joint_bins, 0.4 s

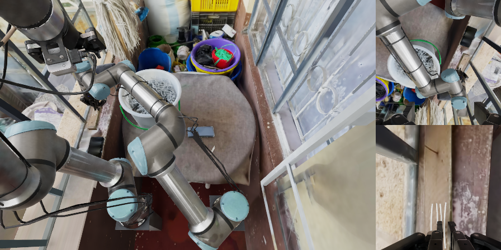R joints 133 -40 41 -97 -82 -139, 508 468 184, -1 17 -98, 4 -98 -17, 11. L joints 19 -107 32 -16 -61 -90, 275 237 718, 47 16 -87, -34 94 0, 87. Camera -135 -47 1064, 52 1 -86, 1 -100 -1

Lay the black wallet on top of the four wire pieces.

127 119 127 140 126 125 34 128 128 128 128 128 128 254
